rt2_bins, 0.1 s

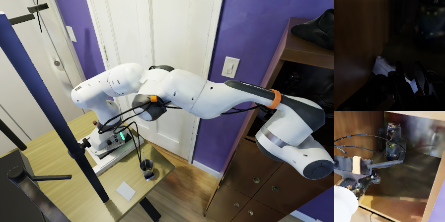R 618 473 320, -48 82 -31, 87 50 -1, 25. Camera 661 -224 811, -53 52 -67, 70 71 0

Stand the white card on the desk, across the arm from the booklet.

0 128 128 126 128 128 128 185
